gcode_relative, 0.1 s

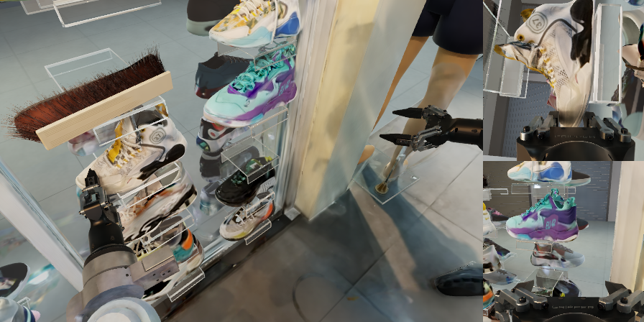R 418 -324 748, 92 28 -28, 29 -96 -1, 103. L 669 241 744, 97 -24 0, -1 -6 -100, 35. Camera 212 261 1159, 55 -45 -71, -63 -78 0

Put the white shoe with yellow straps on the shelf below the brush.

T2 G91 G1 X0.0 Y0.0 Z0.0 A0.2 B0.0 C-0.1 S74.5
